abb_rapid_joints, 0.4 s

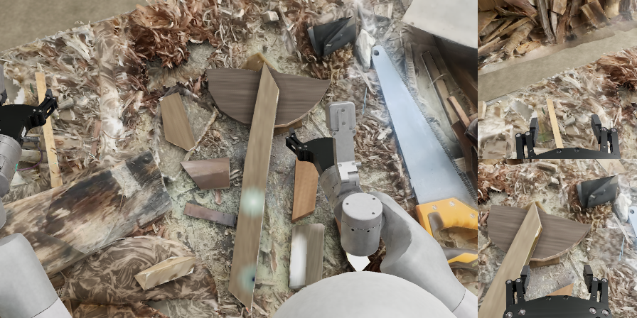R joints -16 15 -26 -121 34 37 -46, 405 -142 126, 80 -3 -60, -8 -100 -5, 71. L joints -15 22 -9 -96 5 53 -39, 570 334 224, 80 -19 -57, -26 -97 -4, 71. Camera 127 79 1162, 25 -7 -97, -27 -96 0
T_ROB_R: MoveAbsJ [-16.3,14.8,-25.7,-121.1,34.4,36.8,-45.6], vmax, fine, tool0;
T_ROB_R: g_MoveTo 70.6;
T_ROB_L: MoveAbsJ [-15.4,21.7,-9.3,-95.6,4.8,52.5,-38.9], vmax, fine, tool0;
T_ROB_L: g_MoveTo 70.6;

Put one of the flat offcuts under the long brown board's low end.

T_ROB_R: MoveAbsJ [-18.7,14.5,-34.8,-121.9,42.5,33.5,-63.0], vmax, fine, tool0;
